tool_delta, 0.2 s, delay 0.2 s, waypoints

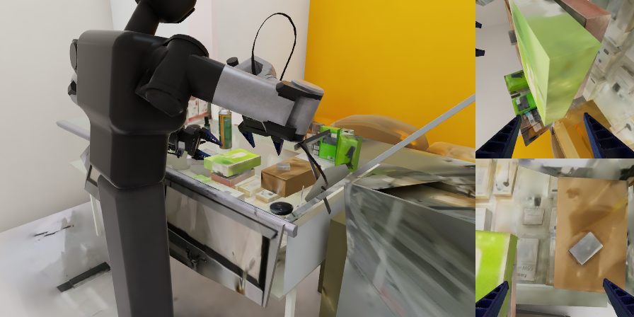R 97 382 1078, 30 87 38, 76 2 -65, 103. L -75 446 1211, 90 37 -24, -31 92 23, 69. Camera 523, 0 36 93, 100 0 0

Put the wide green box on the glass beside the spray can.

R495503498498501501501 L507504500506502507499
